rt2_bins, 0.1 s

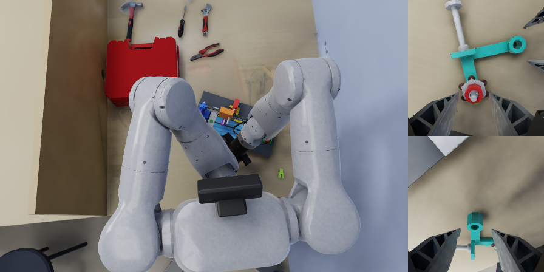R 231 -60 35, -27 46 -85, -87 -50 1, 35. L 150 -17 44, 0 0 -100, 31 -95 0, 34. Camera 22 50 1057, 30 -3 -95, -10 -99 0

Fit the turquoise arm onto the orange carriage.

0 125 123 127 123 132 115 143 129 128 135 128 128 129 144
